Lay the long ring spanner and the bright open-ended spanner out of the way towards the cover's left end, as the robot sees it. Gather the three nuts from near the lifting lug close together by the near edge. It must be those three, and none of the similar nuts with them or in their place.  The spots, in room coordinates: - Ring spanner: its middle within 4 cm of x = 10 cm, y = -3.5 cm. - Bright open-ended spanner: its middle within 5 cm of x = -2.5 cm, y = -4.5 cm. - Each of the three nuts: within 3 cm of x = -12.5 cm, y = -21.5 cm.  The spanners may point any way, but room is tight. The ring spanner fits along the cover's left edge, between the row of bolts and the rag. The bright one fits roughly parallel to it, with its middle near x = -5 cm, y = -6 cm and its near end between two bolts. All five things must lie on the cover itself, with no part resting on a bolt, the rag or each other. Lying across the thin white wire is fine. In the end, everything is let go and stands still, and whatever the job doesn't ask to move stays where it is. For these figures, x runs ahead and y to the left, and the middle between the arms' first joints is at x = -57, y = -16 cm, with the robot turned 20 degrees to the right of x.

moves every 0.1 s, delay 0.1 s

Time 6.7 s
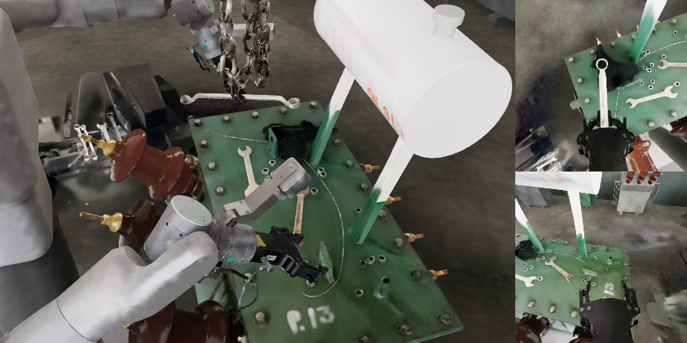C541 R517667390573559536545499411071e410659325 L488684531542591502503500400017e383623525

L524511513499481500490
L519515509500484500490
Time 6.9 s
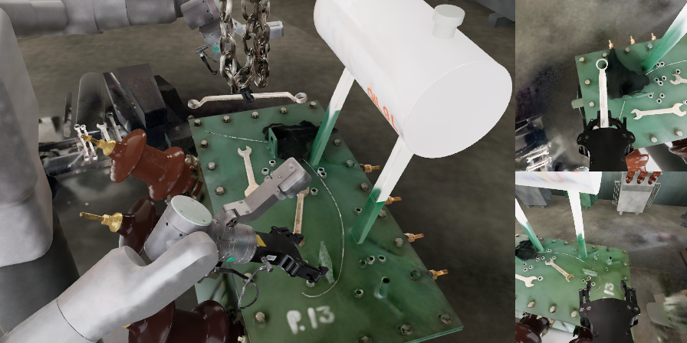C541 R517667390573559536545499411071e410659325 L493686535542591508517501401017e388626522

L514520505499486500490
L508527500499492500490e510503495
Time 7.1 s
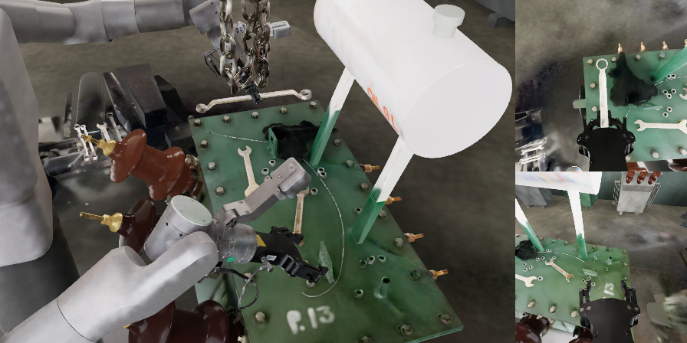C541 R517667390573559536545499411071e410659325 L496689536541591512527501404017e392629520

L504529499e505495501
L499524504
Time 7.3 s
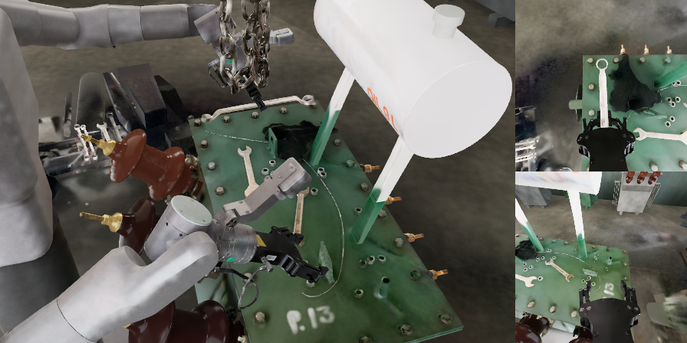C541 R517667390573559536545499411071e410659325 L497695535541590512529499404017e393630519

L498519504
L499513500
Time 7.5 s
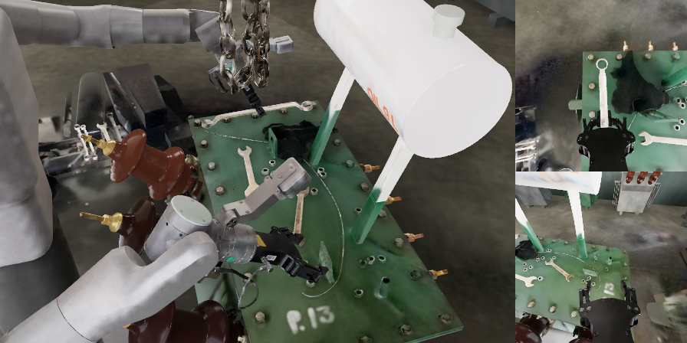C541 R517667390573559536545499411071e410659325 L497699537541590513529500404017e393629519

L499511499
L499507500500500500514e501494503
